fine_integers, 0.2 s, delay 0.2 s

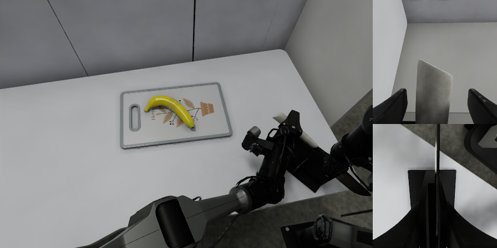R 161 -397 96, -7 -5 -100, -56 83 0, 20. L 290 -312 139, 80 -61 -1, 1 -1 100, 67. Camera 14 22 700, 49 -9 -87, -17 -98 0
16054,-39661,9624,8960,-29210,384,2010,29021,-31200,13941,14623,7195,7194,6736

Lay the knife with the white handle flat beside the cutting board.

16053,-39660,9627,8982,-29204,384,44,29031,-31180,13446,14693,7264,7164,6348
